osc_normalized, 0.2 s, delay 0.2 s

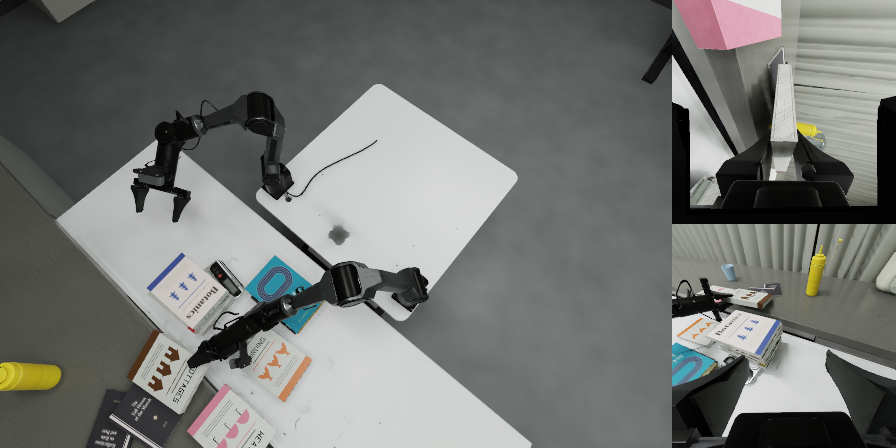R 347 -363 245, 78 38 -50, 44 -90 0, 99. L 547 -10 151, 93 -29 -21, 21 -2 98, 22. Camera 338 294 1181, -29 -26 -92, -66 75 0

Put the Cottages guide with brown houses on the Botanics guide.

[0.000, 0.000, 0.000, 0.000, 0.000, 0.000, -1.00, -0.115, -0.096, 0.130, -0.012, 0.033, -0.042, 1.00]
